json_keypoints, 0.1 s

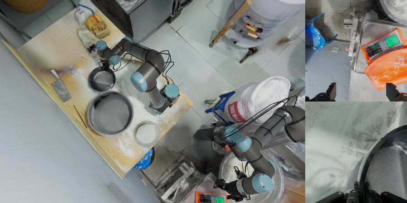R 144 -827 84, 21 6 -98, 95 21 22, 10. L 374 322 431, 50 -3 -87, 3 100 -2, 88. Camera 358 -181 1541, -15 -11 -98, -61 79 0
{"right": {"points": [119.0, -834.1, 200.6, 130.0, -830.0, 80.2, 159.0, -823.7, 86.9]}, "left": {"points": [314.2, 325.7, 534.8, 375.2, 376.0, 429.6, 372.1, 268.4, 431.5]}}

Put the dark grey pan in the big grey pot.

{"right": {"points": [114.9, -839.6, 306.8, 130.8, -835.2, 187.5, 150.0, -830.9, 191.9]}}
